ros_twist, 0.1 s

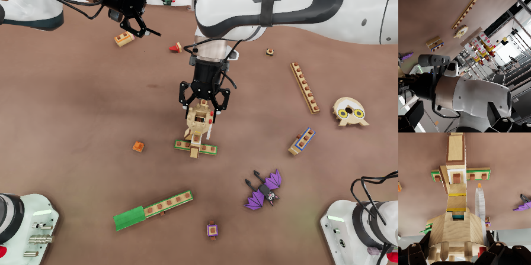R 286 -18 196, -69 10 -72, -15 -99 0, 77. L 502 83 362, -27 -94 -22, 70 -35 62, 90. Camera 5 1 790, 37 -2 -93, 2 -100 3

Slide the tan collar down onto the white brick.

right_twist: {linear: {x: 0.000, y: 0.000, z: 0.000}, angular: {x: 0.00, y: 0.00, z: 0.00}}
right_gripper: {position: 0.037}
left_twist: {linear: {x: 0.000, y: 0.000, z: 0.000}, angular: {x: 0.00, y: 0.00, z: 0.00}}
left_gripper: {position: 0.091}
